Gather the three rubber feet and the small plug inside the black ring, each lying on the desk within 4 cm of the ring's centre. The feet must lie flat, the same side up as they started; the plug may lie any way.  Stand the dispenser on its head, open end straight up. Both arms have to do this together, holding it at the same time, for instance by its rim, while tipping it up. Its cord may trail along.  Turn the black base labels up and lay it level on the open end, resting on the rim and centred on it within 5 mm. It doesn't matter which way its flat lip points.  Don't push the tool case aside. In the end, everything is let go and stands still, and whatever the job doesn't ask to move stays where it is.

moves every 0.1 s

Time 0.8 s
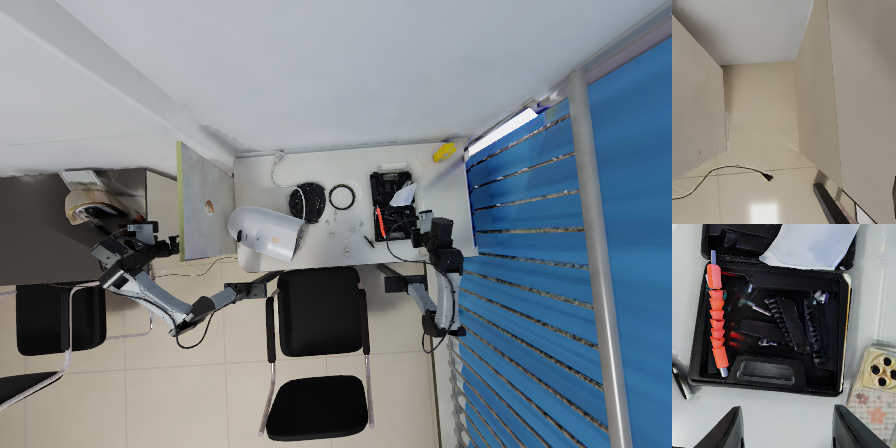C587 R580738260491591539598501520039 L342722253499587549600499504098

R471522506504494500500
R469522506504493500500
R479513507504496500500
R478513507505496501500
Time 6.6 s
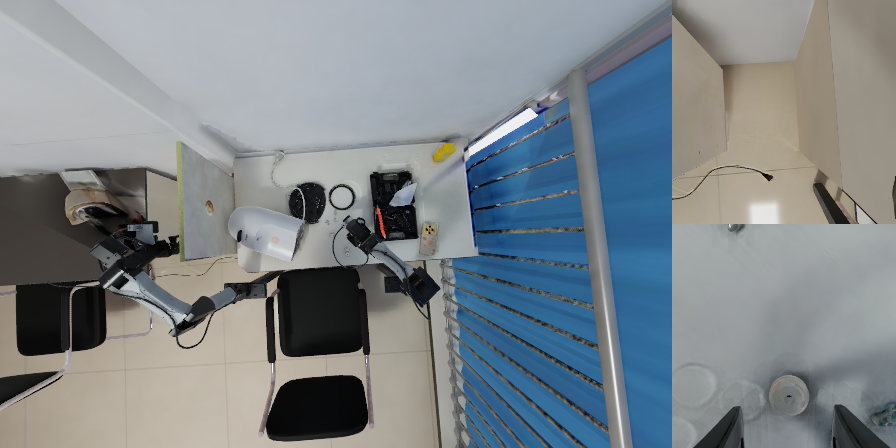C587 R521794260476594525572500570039 L342722253499587549600499504098

R499505501
R500506501
R500507501
R500509501
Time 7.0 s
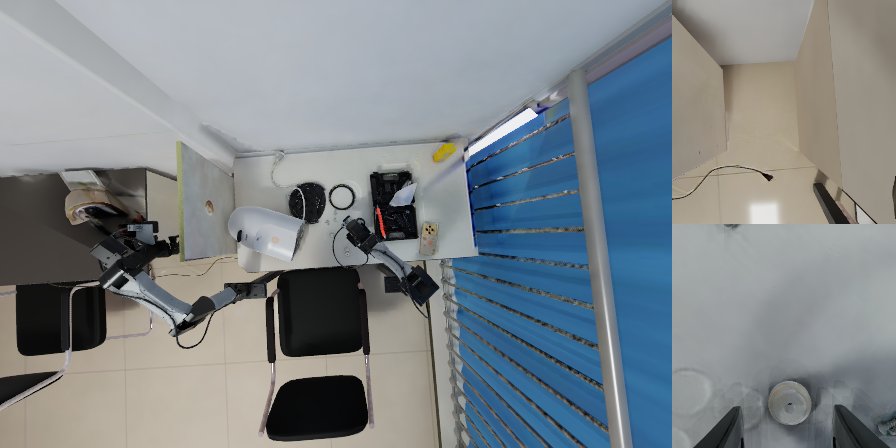C587 R521796260476594525572500570039 L342722253499587549600499504098

R500507501
R500507501
R499506501
R500505501
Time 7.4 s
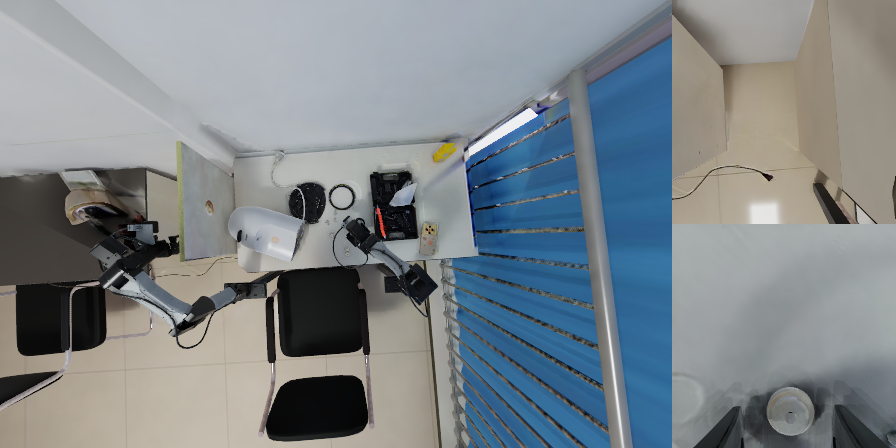C587 R521798260476594525572500570039 L342722253499587549600499504098

R500505500
R500505500
R501506499
R500500500
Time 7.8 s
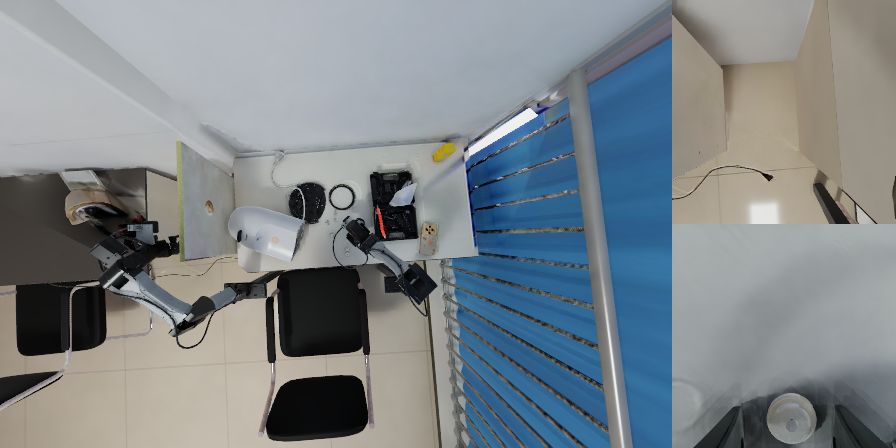C587 R521799260475593526572500570038 L342722253499587549600499504098

R500500500
hold
hold
R501500500500500500462
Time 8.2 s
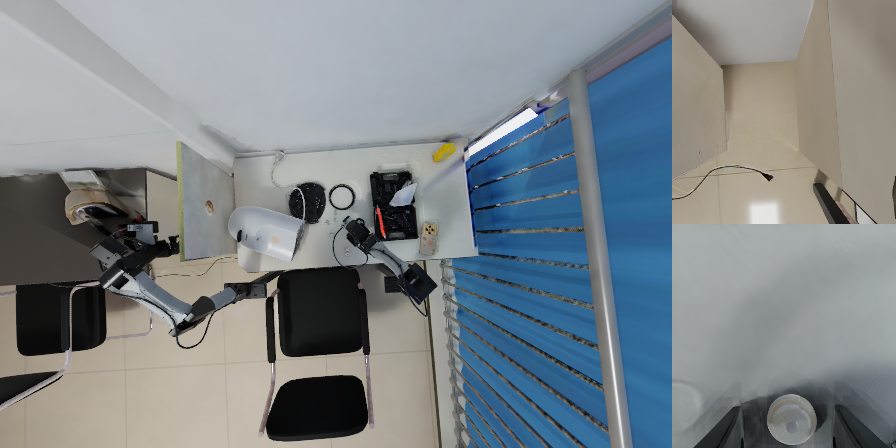C587 R521799260475593526572500570029 L342722253499587549600499504098

R501500500500500500462
R500500499499500500482
R500500499499500500482
R500500499499500500482
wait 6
R500494500
R500488501
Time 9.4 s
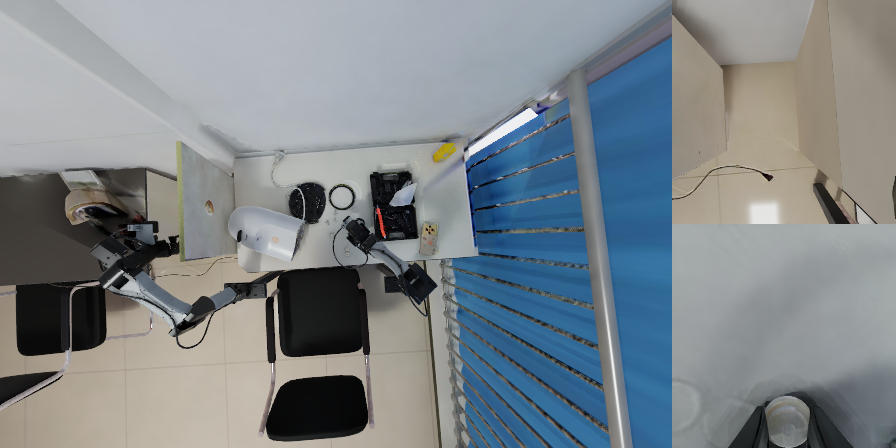C587 R521799260476594525572500570019 L342722253499587549600499504098

R497475508
R493463516
R488468529
R488480536
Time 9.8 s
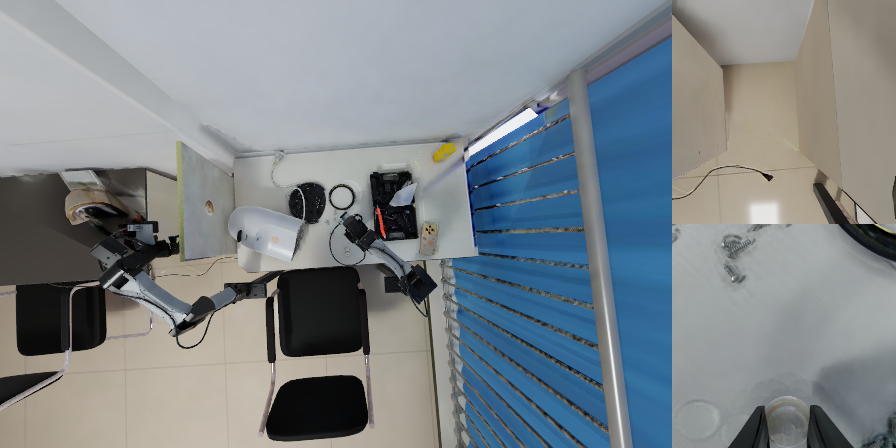C587 R517790266475593527572500569019 L342722253499587549600499504098

R491496540499499499490
R497505525497498497490
R496503525497497498490
R493498529498497498490
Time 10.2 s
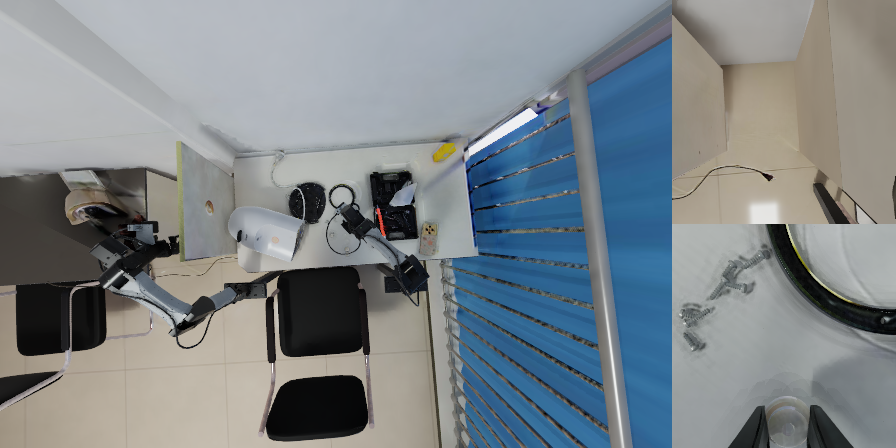C587 R514791276477594524572500569019 L342722253499587549600499504098

R488496541498498499490
R493497532
R493495528
R490492526499497499490
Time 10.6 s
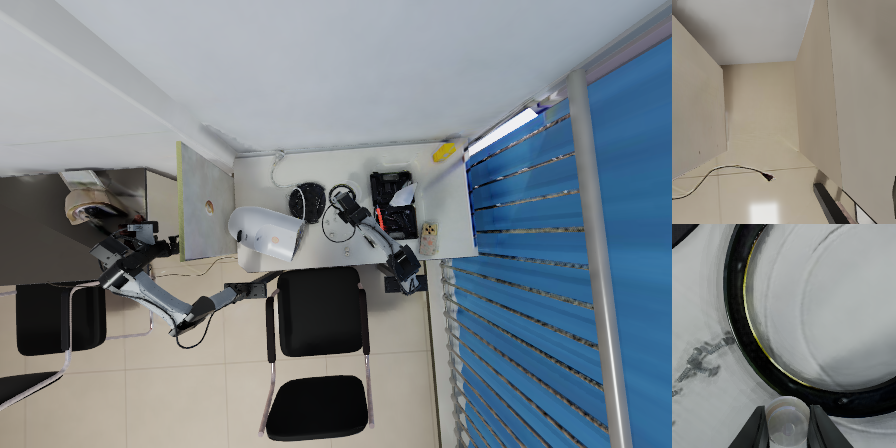C587 R510790288478595524573500569019 L342722253499587549600499504098

R483488534
R489491525
R492501521499499500490
R494510517499499499490
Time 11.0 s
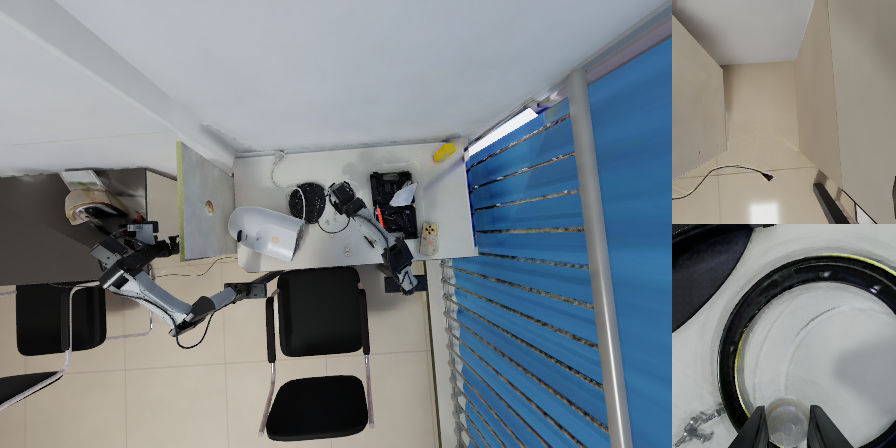C587 R504788297477594525572499570019 L342722253499587549600499504098

R491514519
R495510514
R499509509
R501507506
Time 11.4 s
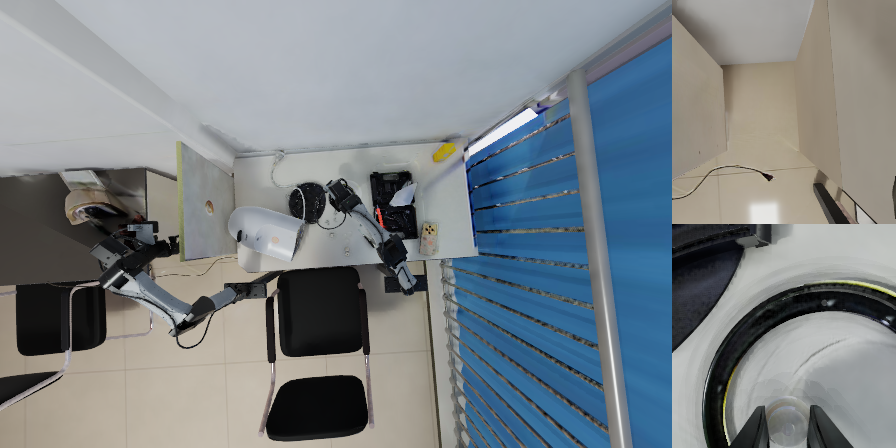C587 R502793300478595523572500570019 L342722253499587549600499504098

R500509507502499502490
R500511507
R501511507
R501511506
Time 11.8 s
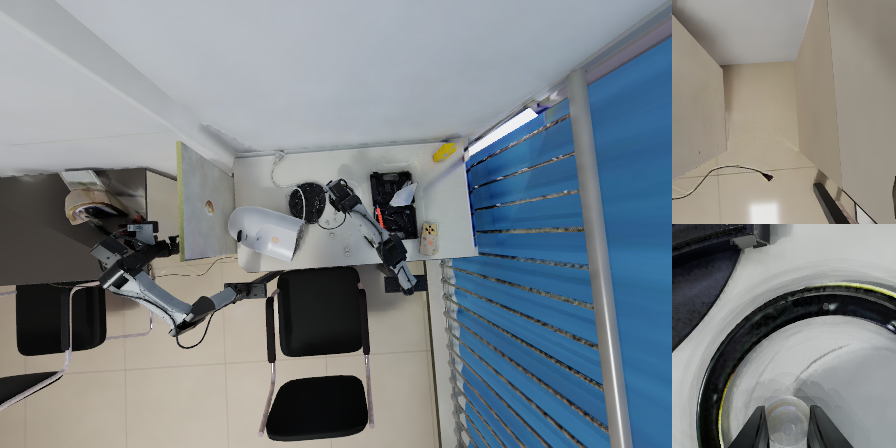C587 R502795300477594524572499570019 L342722253499587549600499504098

R501511505
R502513504
R502514504
R502511504
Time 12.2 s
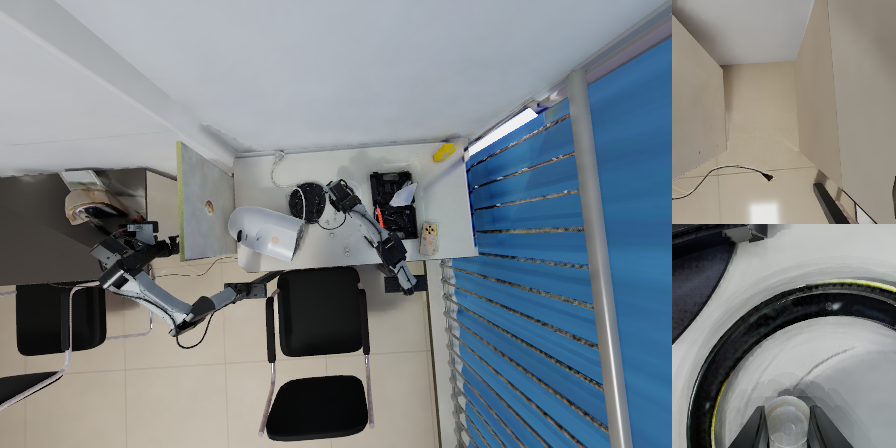C587 R502797300477594524572499570019 L342722253499587549600499504098

R501508505
R501505505
R501504505
R501504504
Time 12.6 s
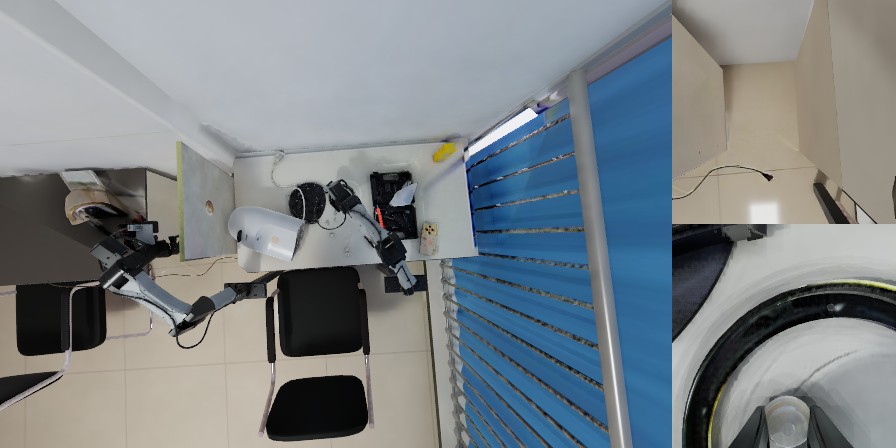C587 R502798300477594525572499570019 L342722253499587549600499504098

R502503504
R502503503500499500514
R502503502500499500514
R501503502500499500513
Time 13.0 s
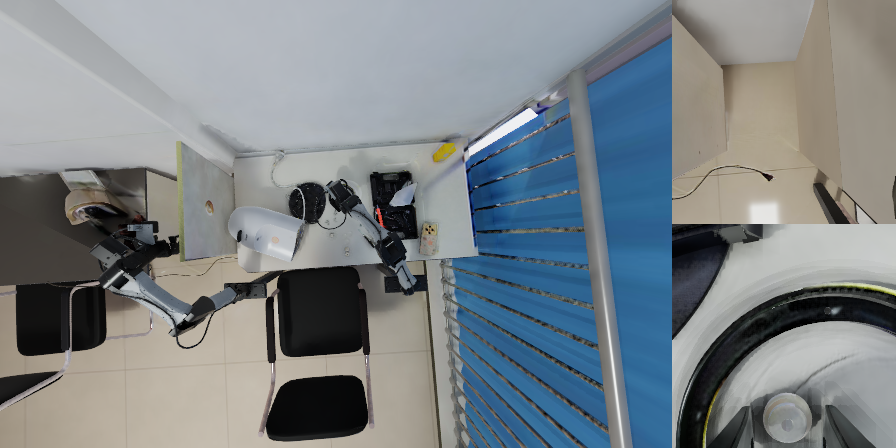C587 R502799301477594525572499570031 L342722253499587549600499504098

R501502502
R501501502
R501501502
R501501502
R501501502
R501501502
R501501502
R501501502
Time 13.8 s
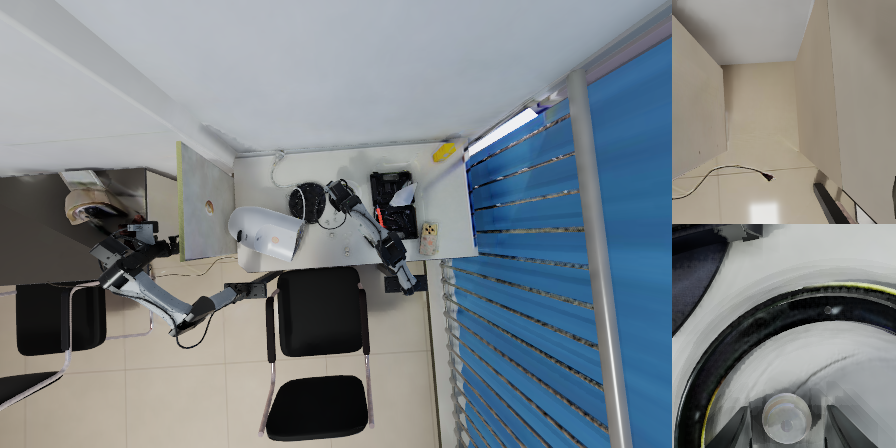C587 R502799301477594525571499570032 L342722253499587549600499504098

R501501502
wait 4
R500495500
R500489500
R500479500
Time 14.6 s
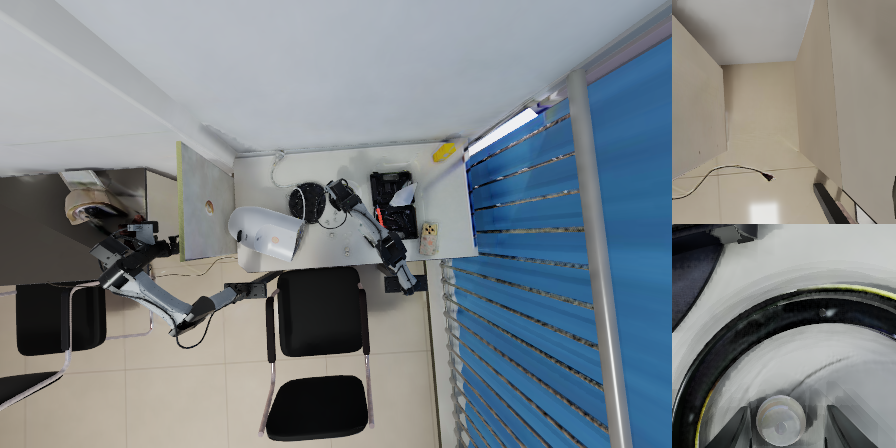C587 R502799301476594525571499570032 L342722253499587549600499504098

R500469500
R500461500
R500456499
R502457486499501499506
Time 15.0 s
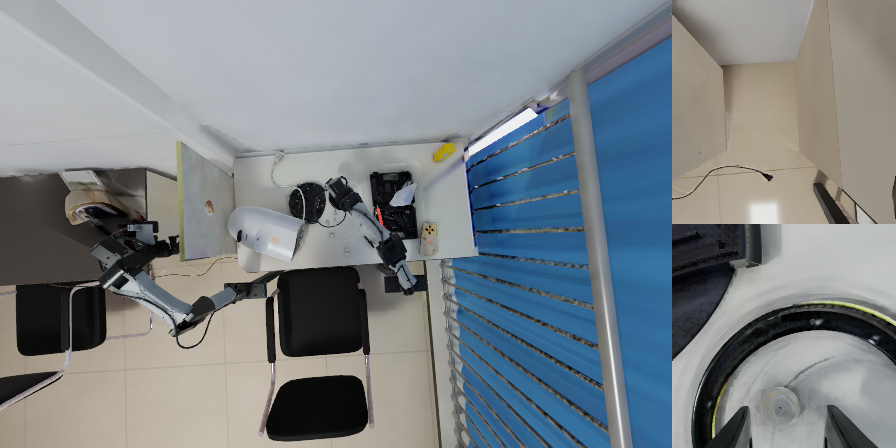C587 R502792302476594525571499570033 L342722253499587549600499504098

R502458475499502499506
R505468461498502498500
R506473453499503498500
R505479449500504498500
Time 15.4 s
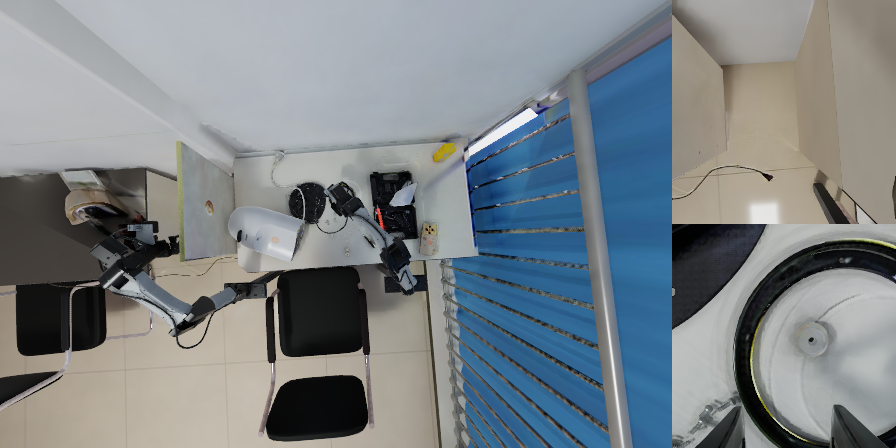C587 R504788291480596519571501570038 L342722253499587549600499504098

R501481467502504500500
R502483473504505501500
R504484474506505502500
R508486464505506501500
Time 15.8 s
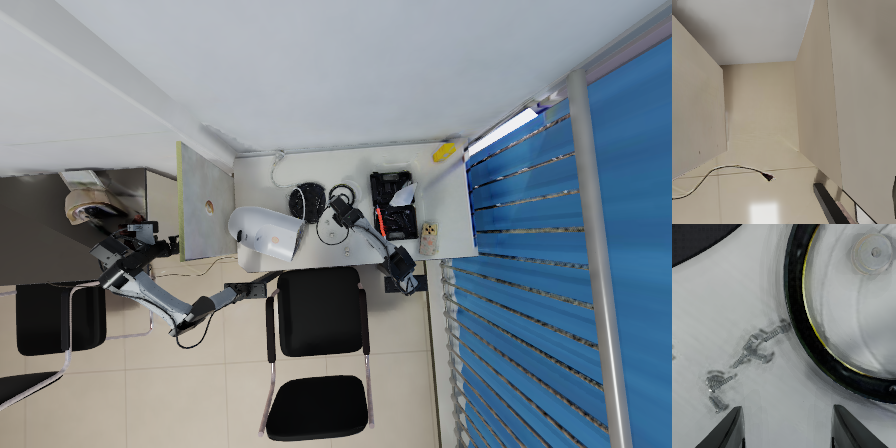C587 R507790279483597517572501569038 L342722253499587549600499504098

R503482473506505502500
R499481473507505503500
R501483472507505504500
R506486464507505503500
